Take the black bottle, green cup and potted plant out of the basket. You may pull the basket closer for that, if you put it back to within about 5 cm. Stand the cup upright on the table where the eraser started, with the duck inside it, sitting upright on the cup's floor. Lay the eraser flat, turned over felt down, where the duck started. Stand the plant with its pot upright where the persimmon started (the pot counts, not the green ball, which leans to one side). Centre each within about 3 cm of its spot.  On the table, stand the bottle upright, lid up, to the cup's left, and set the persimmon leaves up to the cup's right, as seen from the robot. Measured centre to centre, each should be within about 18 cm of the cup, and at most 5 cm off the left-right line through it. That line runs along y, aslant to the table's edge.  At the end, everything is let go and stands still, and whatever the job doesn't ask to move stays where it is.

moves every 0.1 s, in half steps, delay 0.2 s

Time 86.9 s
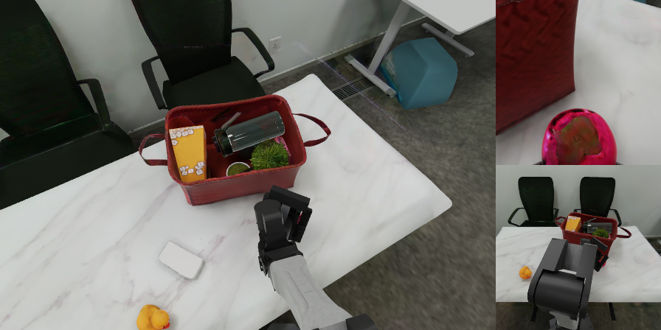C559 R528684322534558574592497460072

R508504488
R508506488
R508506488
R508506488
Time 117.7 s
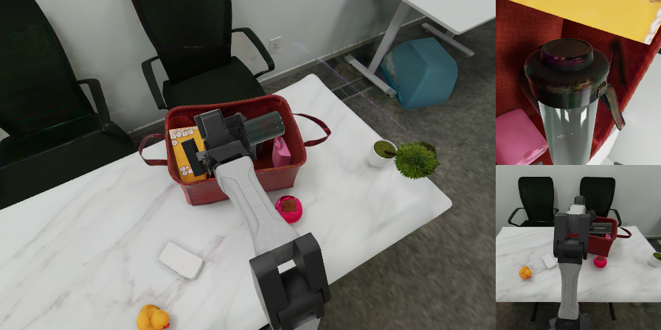C559 R502649368514564575467432565074

R498492530511502505500
R499492529511502505500
R499494529511502505500
R499494529511502505500
R499494529511502505500
R499494529511502505500
R499494529509502505500
R499494524509502505500
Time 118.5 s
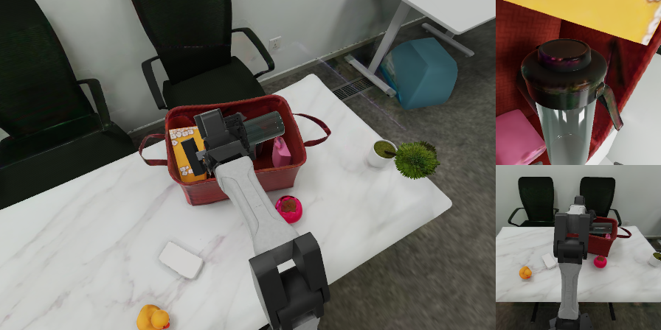C559 R502648369514564576467431564074

R496492521507500504500
R497492519507500504500
R497492519507500504500
R497492519507500504500
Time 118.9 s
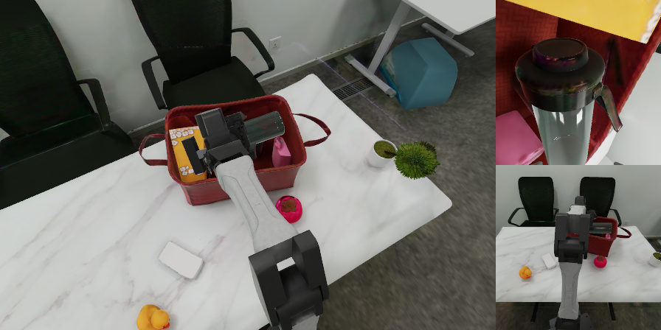C559 R502649370514563576467430564074

R497492519507500504500
R497492519507500504500
R497492519507500504500
R496494516507500504500
R497496510
R496500504
R496502503
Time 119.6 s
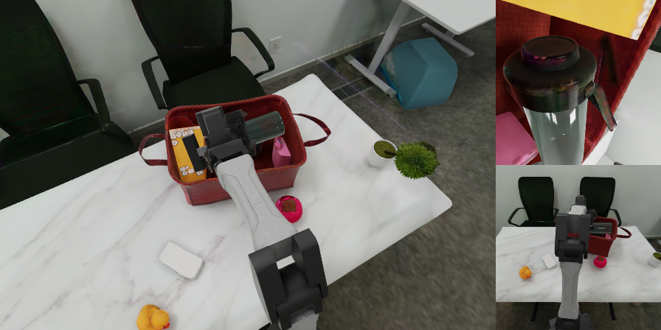C559 R502648372514561578468428562074

hold
R497504501
R497504501
R497526501
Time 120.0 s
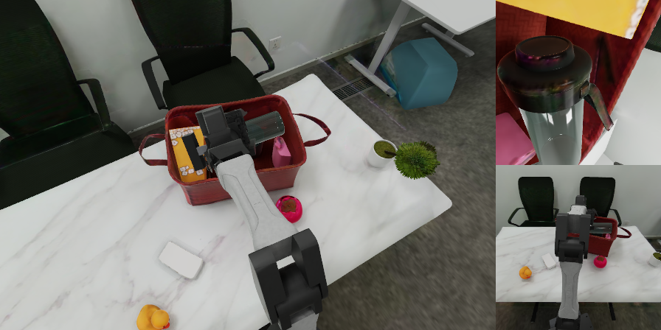C559 R502647372513560579469427561074

R498548504496498503500
R498568504
R501588498493498501500
R500590496493500501500
R499580493493500501500
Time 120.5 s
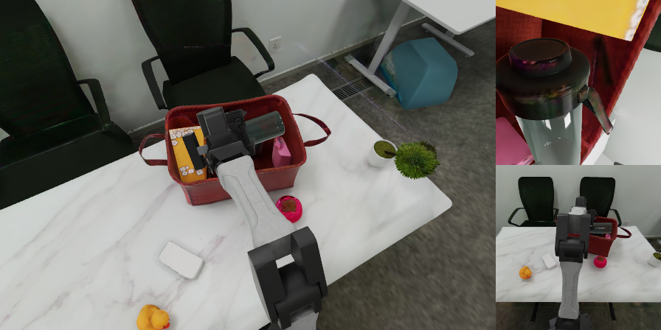C559 R502650373513559580469426559074

R498562495
R498550495
R499544497
R499546497
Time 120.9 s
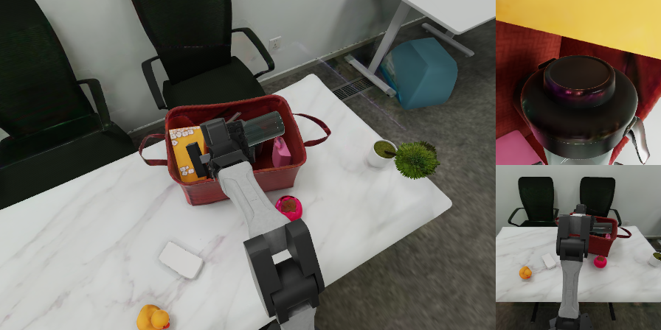C559 R502659373512561579469427561074

R496540503
R495534506
R495526509
R496524503494500499500
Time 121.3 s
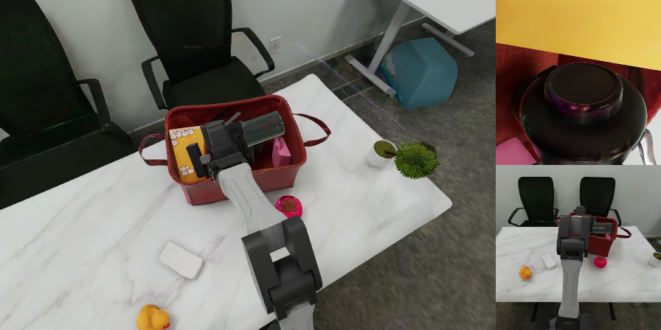C559 R501662375512559580470426560074

R497520501492500498500
R498514504494500499500
R496512507494500499500
R497512505492500498500
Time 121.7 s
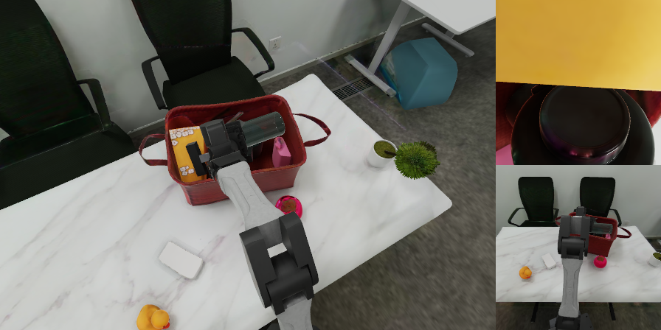C559 R500663377512559580470425559074

R500512500492500498500
R500510496492500498500
R502510492492500498500
R502510492494500499500
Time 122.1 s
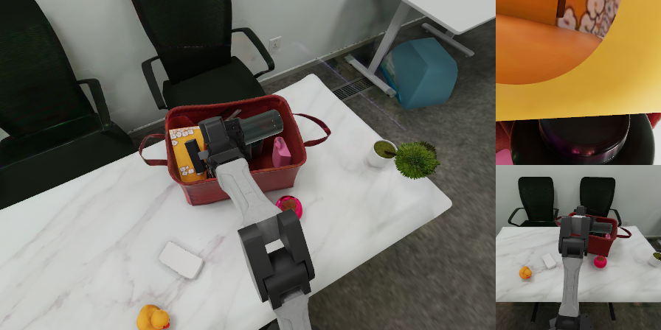C559 R499663379511559580470425559074

R502512492494500499500
R502512492494500499500
R502512492494500499500
R502512492494500499500
R502512492494500499500
R502512492494500499500
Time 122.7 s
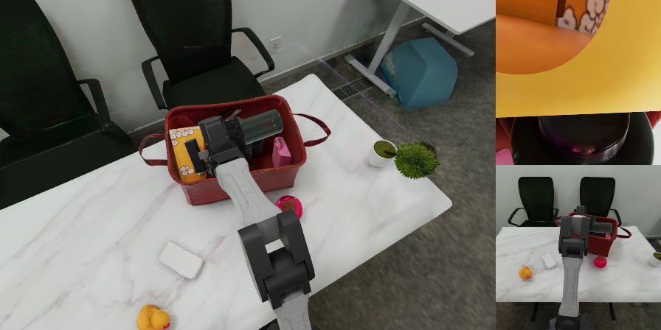C559 R499663379511559580470426559074

R503510495
R503508495
R503508495
R503508495
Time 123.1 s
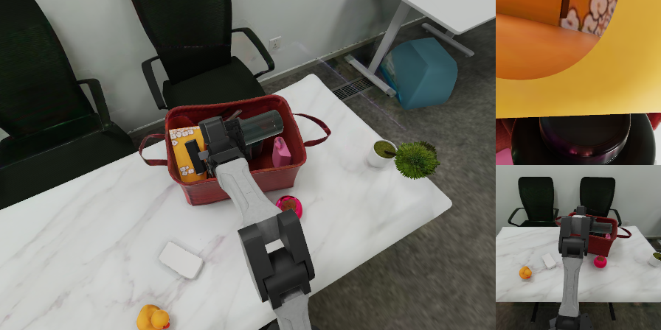C559 R499663379511560579469426560074

R503508495
R503508495
R503506495
R503508495
R502506496
R502506496
R502506496
R502508496
R502506496
R502506496
R502508496
R502508496496500498460
R502506496498500499460
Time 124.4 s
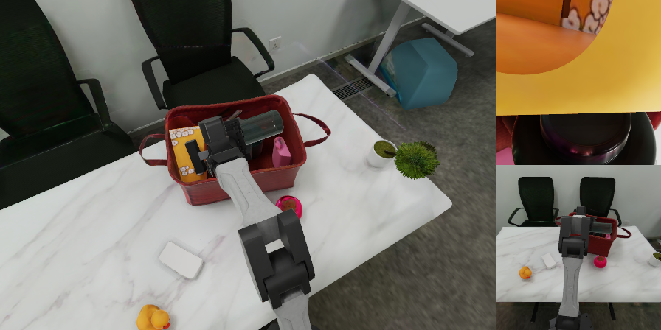C559 R499663379511560579469427560074

R502506496498500499460
R501506498498500499460
R501506498498500499460
R501506498498500499460
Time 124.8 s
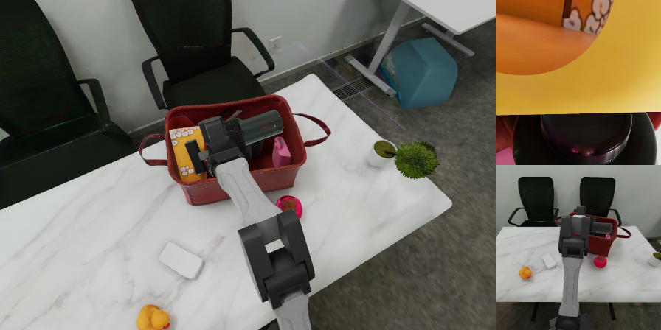C559 R499663379511560579469427561069

R501506498
R501506498
R501506498
R501506498
R501506498
R501506498
R501506498
R501506498
R501506498
R501506498
R501506498
R501504498
R501504498
R501504498
R501506498
R501504498
R501504498
R501504498
R501504498
R501504498
R501504498
R501504498
R501504498
R501504498
R501504498
R503482490504500502490
R506460483507500504490
R506428479514500507490
R508396475521500508490
R506358479528502512490
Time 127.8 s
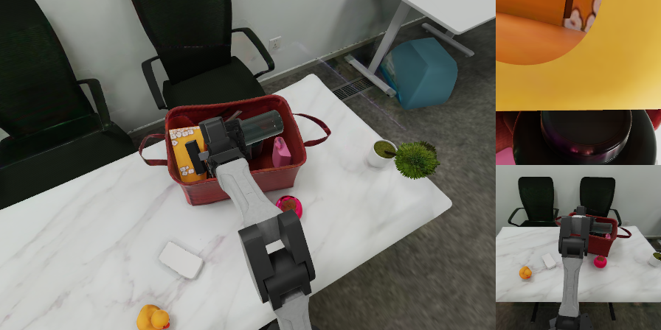C559 R500663378511560579469427561068

R504320484537502515490
R500326496539502515490
R499342502539502515490
R500328491537502515490
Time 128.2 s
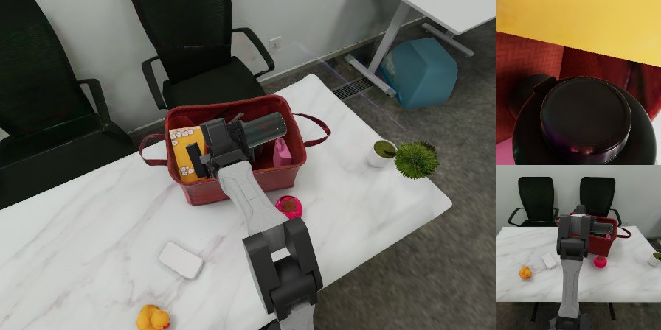C559 R501659374511561578469428561069

R499350493534502513490
R498356495534502513490
R496318489537502515490
R496326491537502515490
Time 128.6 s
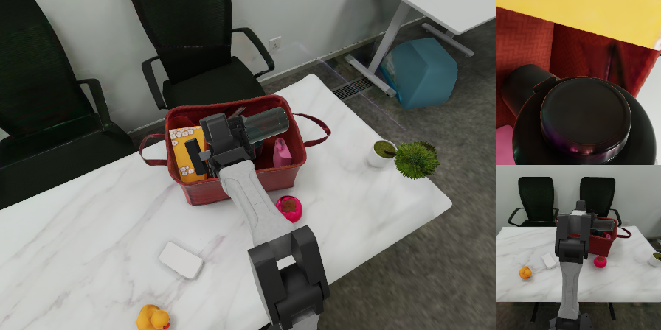C559 R502653372511560579469426560068

R494334495537502515490
R494346499539502515490
R496326478535502520490
R495334479533502519490
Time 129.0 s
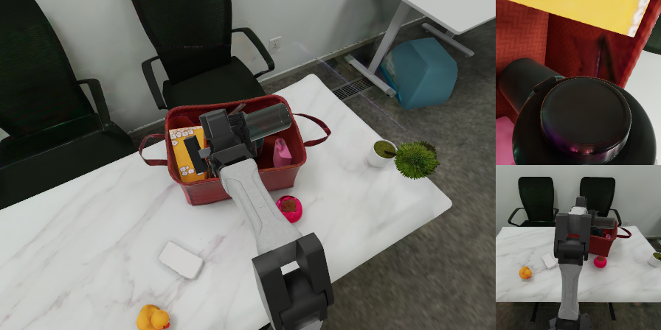C559 R502647371511559580470426559068

R493336483536502518490
R492346494538502517490
R491330473535500520490
R490342475531500518490
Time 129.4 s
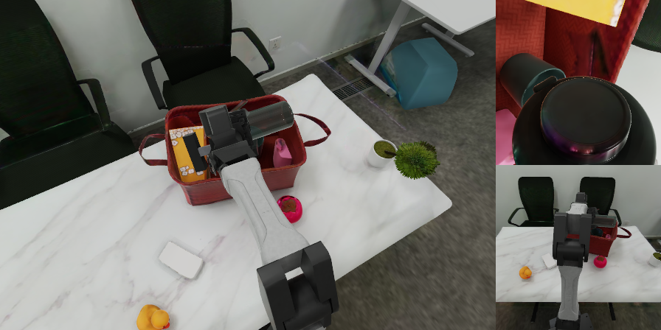C559 R503642368510560579471425560068

R490344479533500519490
R488350489537500519490
R484354465531498527490
R482352442524498532490
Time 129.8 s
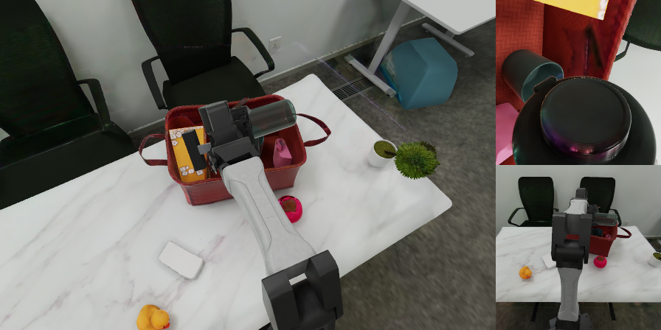C559 R504637366510561579472425561068

R482354446525498531490
R483358462529498526490
R481366470529498526490
R481376450523498534490
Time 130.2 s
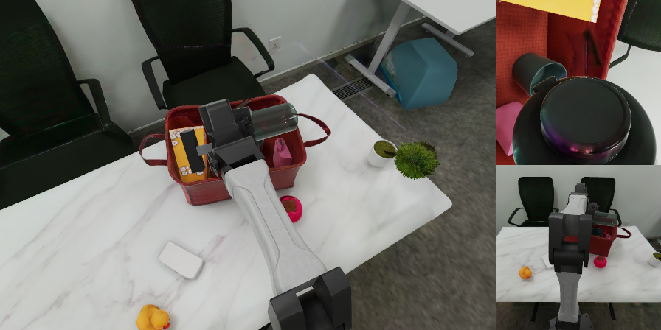C559 R504633360506563577477426563068

R479372427518498540490
R481368436521498538490
R480368438524498537490
R478378433519496541490
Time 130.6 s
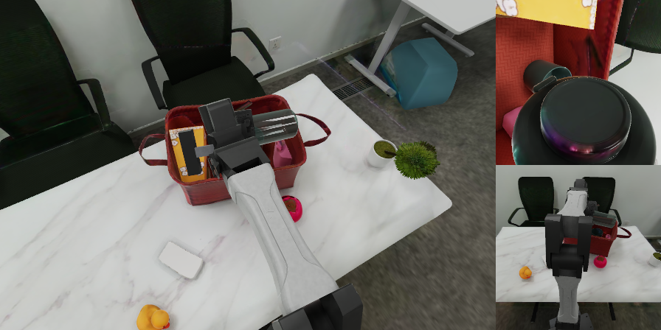C559 R503630353501567574484427566068

R476388418514496547490
R476390418513496545490
R475394411511496548490
R473404408508496551490
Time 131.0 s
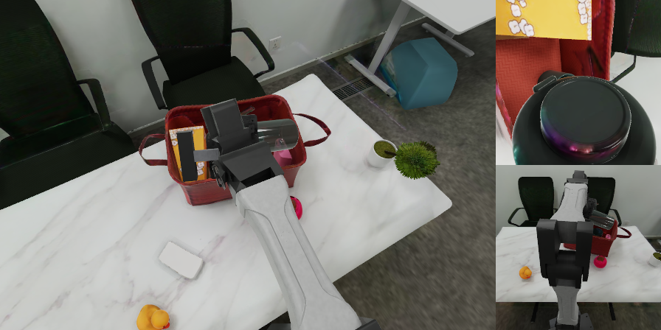C559 R502624343492570571494429570068

R474414427510496546490
R474422422508494547490
R475432416504494549490
R475442404499494555490
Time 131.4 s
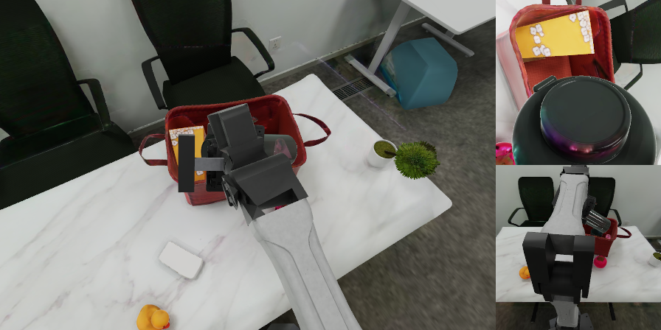C559 R500619331480571567506432573068

R474444397497494559490
R480440429503496547490
R476446432503496547490
R473454430502496550490
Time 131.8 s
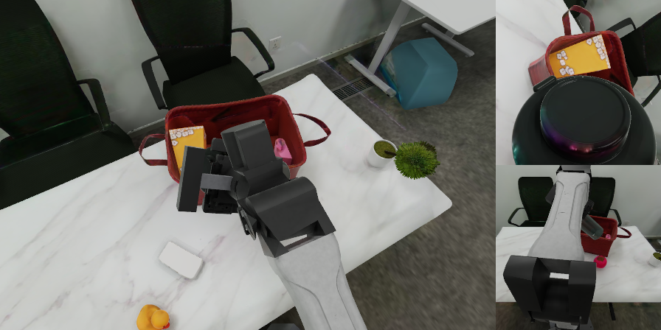C559 R497618317464572559517443580068

R472468418499496555490
R472468414500494558490
R466472420502494557490
R460476433506494559490
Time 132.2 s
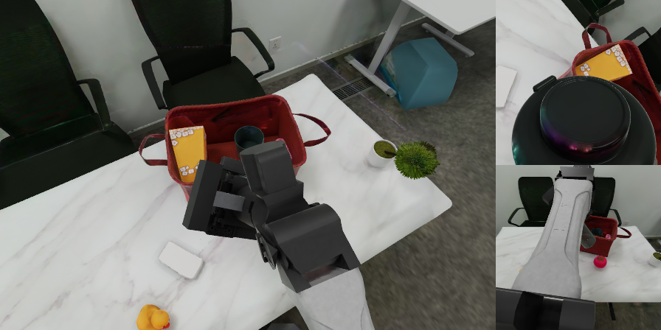C559 R496621304451571550527457586068

R460466460513494549490
R461472471516494548490
R458476477519494548490
R462484474519496548490
